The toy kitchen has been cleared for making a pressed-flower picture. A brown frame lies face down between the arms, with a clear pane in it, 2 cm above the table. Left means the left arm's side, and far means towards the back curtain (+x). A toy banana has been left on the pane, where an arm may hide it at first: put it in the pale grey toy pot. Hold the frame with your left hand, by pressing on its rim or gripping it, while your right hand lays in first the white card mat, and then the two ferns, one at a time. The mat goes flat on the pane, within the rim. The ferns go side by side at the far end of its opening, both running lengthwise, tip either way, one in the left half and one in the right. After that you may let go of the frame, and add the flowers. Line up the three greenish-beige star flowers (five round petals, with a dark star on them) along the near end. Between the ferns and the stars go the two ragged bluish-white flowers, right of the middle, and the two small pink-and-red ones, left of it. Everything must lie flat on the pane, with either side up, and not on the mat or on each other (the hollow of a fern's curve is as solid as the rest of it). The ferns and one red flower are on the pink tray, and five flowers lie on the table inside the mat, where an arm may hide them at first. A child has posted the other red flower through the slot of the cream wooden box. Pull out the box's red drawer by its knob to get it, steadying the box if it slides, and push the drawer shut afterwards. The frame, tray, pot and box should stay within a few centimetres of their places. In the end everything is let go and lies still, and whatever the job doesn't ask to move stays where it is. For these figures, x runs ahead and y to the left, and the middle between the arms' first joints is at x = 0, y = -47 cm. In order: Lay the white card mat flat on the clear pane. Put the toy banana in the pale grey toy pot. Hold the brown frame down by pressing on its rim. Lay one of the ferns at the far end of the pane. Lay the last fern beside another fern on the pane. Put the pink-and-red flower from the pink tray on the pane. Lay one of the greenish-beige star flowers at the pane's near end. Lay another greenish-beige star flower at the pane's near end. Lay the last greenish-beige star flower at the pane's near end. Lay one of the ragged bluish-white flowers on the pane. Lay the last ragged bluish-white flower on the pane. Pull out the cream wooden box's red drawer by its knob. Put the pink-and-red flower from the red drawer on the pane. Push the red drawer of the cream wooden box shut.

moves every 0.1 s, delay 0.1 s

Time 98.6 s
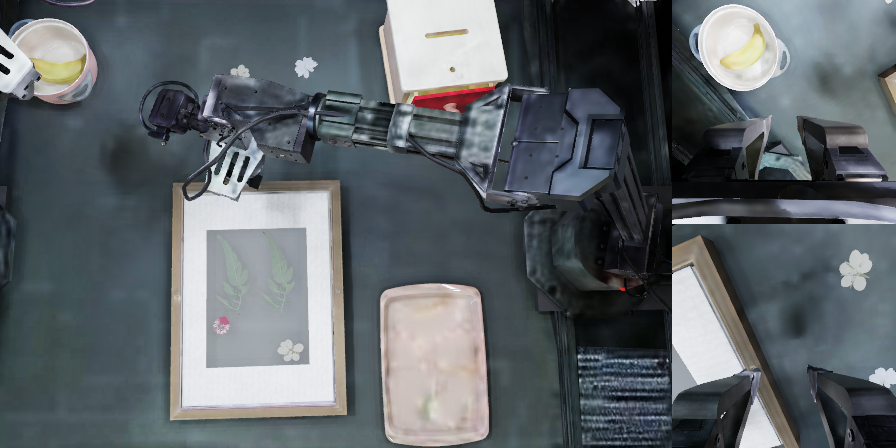C581 R477694303501600500469501405038 L409666318502600500417502556024

R497499534
R498499534
R496499537500502501500
R495499541
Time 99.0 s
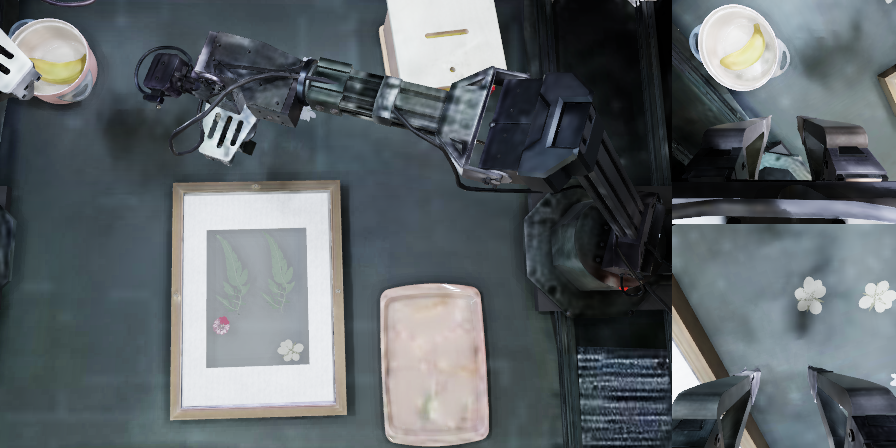C581 R475694315501600500468501405038 L409666318502600500417502556024

R498498536
R499498530
R498498526500502500500
R498497523
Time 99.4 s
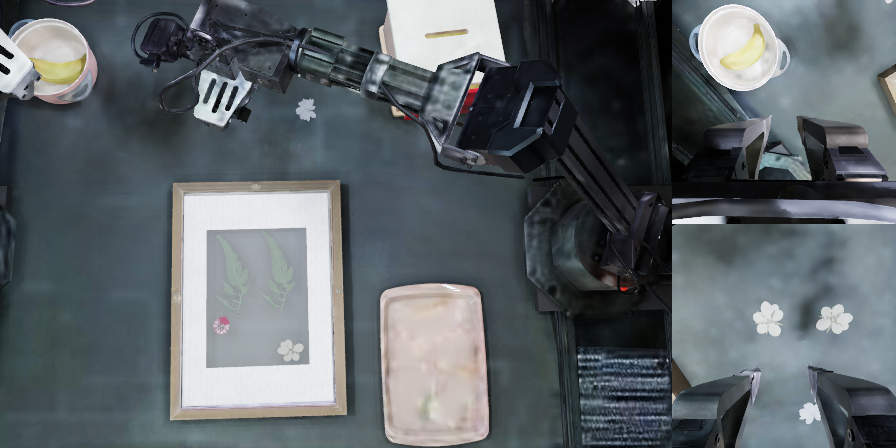C581 R473695326501600500466501406038 L409666318502600500417502556024

R499497522
R499496519
R500496517
R500496515
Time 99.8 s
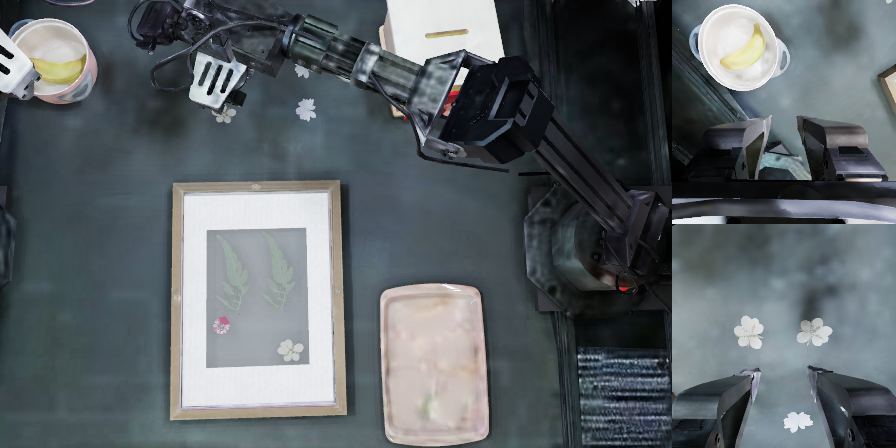C581 R472695331502600500466501406038 L409666318502600500417502556024

R501497514
R501496513500502501500
R501496513
R501496512
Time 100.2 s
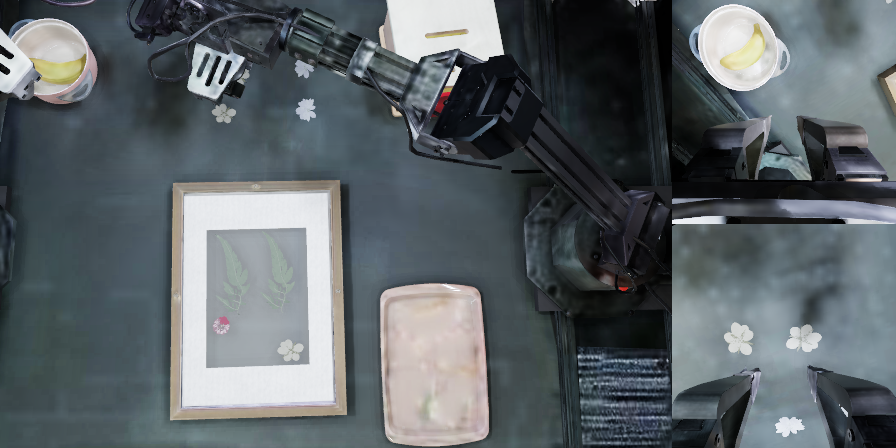C581 R471696334502600500465501406038 L409666318502600500417502556024

R502497509
R501496506
R501496505
R502496505
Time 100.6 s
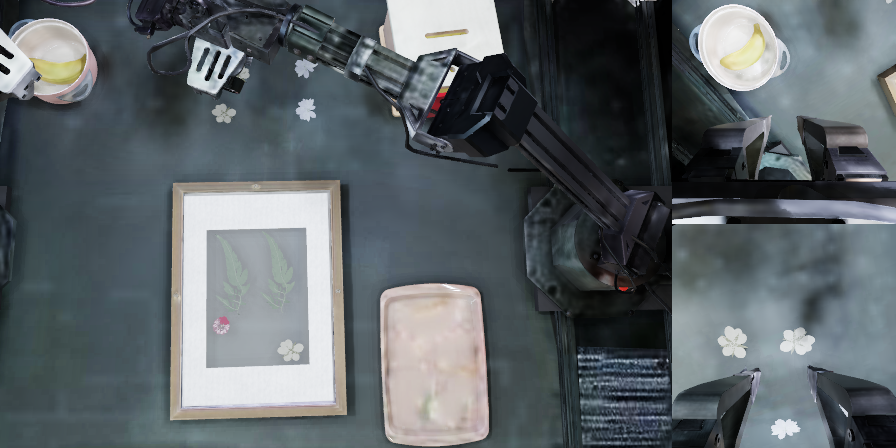C581 R471696335502600500465501406038 L409666318502600500417502556024

R502495505
R502496505
R501496503
R500496500
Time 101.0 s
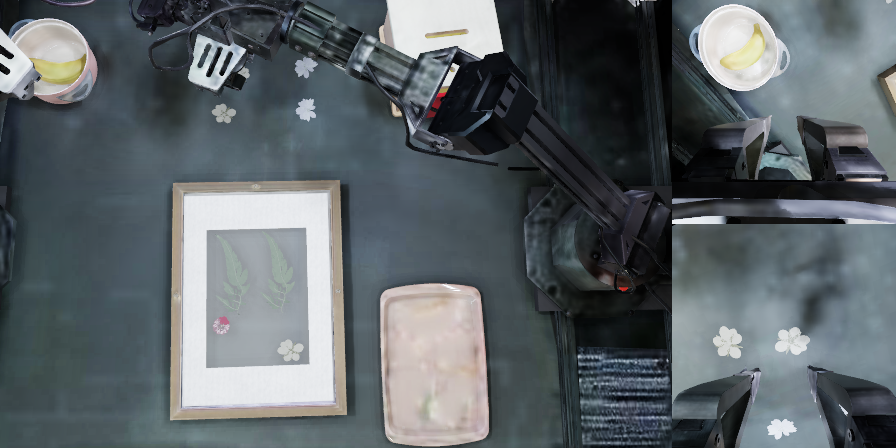C581 R472696337501600500464501407038 L409666318502600500417502556024

R500497500
R500497500
R499497499
R499497499
R499497499
R500497500
R500497500
R500498500
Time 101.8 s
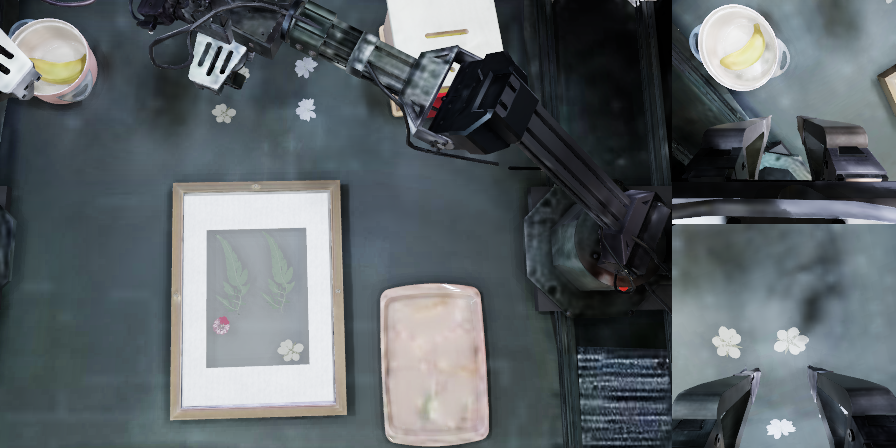C581 R472695337501600500464501407038 L409666318502600500417502556024

hold
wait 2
R492503487500499500505
R485505475500499500505
R485504476
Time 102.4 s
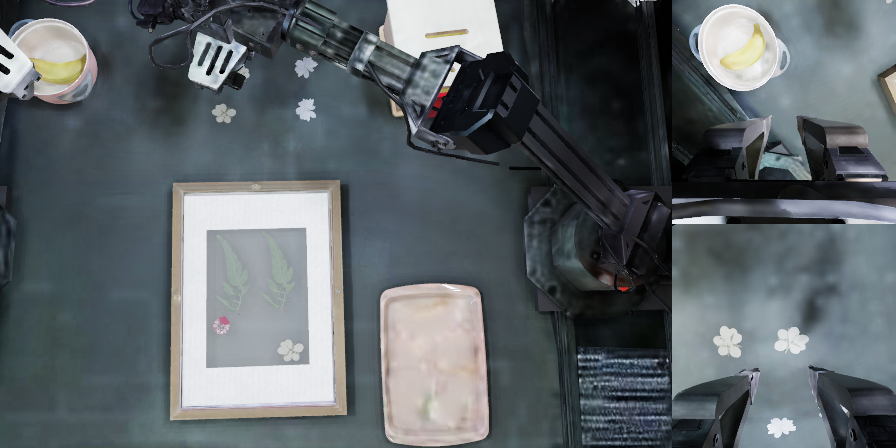C581 R471695336501600500464501407040 L409666318502600500417502556024

R482508472
R484511475
R486515477
R490521482
